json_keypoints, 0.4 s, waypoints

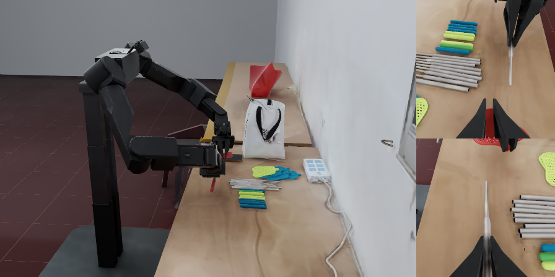R 423 -149 70, 4 70 -71, 100 1 7, 8. L 451 -9 95, 13 -80 -59, -99 -15 -2, 8. Camera 573 -1763 821, -10 93 -34, 99 11 0
{"right": {"points": [417.9, -233.3, 155.1, 408.9, -149.0, 69.0, 436.7, -148.6, 71.0]}, "left": {"points": [435.8, 86.9, 165.7, 437.4, -10.7, 94.5, 465.3, -6.5, 95.0]}}

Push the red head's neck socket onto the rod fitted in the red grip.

{"right": {"points": [417.9, -233.3, 155.1, 412.8, -148.9, 69.3, 432.7, -148.7, 70.7]}, "left": {"points": [439.6, 93.6, 153.3, 425.3, -0.1, 79.1, 445.2, -1.4, 79.6]}}
